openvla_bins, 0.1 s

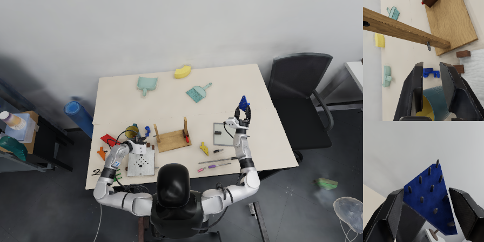R 301 -65 955, 12 -98 15, 53 -7 -84, 56. L -194 107 1050, 58 -22 79, -2 96 29, 20. Camera 1110, -2 -48 -88

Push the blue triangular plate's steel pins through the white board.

120 132 129 136 135 119 45 135 128 124 131 125 142 64
